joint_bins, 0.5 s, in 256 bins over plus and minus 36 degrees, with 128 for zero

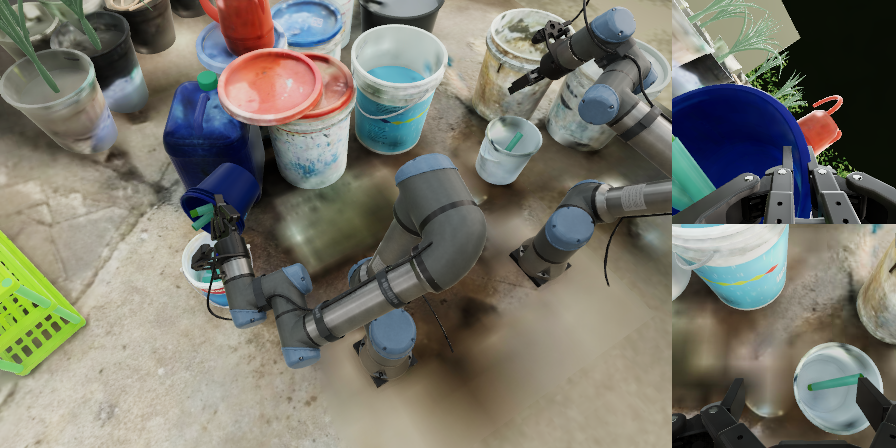R joints -72 -53 -112 -77 83 15, 369 -355 436, 48 2 -88, 2 -100 -1, 87. L joints -13 -78 -137 -72 -11 48, 461 545 392, 97 -17 18, -25 -50 83, 11. Camera -205 583 1249, 46 -26 -85, -50 -87 0

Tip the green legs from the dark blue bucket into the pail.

128 128 128 128 128 128 254 129 126 125 126 121 127 0
